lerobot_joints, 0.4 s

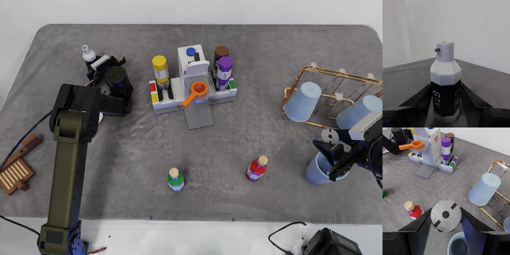R joints -29 50 53 -60 -46 -50, 233 -289 223, 64 46 -62, 58 -81 -1, 39. L joints -7 153 91 65 -53 0, 609 370 48, 69 72 1, 72 -69 2, 42. Camera -1 -3 726, 46 2 -89, 2 -100 -1
{"right_j1.pos": -28.8, "right_j2.pos": 50.0, "right_j3.pos": 53.0, "right_j4.pos": -60.3, "right_j5.pos": -45.9, "right_j6.pos": -50.1, "right_grip.pos": 42, "left_j1.pos": -7.2, "left_j2.pos": 152.5, "left_j3.pos": 91.1, "left_j4.pos": 65.3, "left_j5.pos": -53.0, "left_j6.pos": 0.3, "left_grip.pos": 44}

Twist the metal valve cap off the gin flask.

{"right_j1.pos": -28.8, "right_j2.pos": 50.0, "right_j3.pos": 53.0, "right_j4.pos": -60.3, "right_j5.pos": -45.9, "right_j6.pos": -50.1, "right_grip.pos": 0, "left_j1.pos": -7.2, "left_j2.pos": 152.7, "left_j3.pos": 91.1, "left_j4.pos": 65.5, "left_j5.pos": -53.0, "left_j6.pos": 0.3, "left_grip.pos": 64}
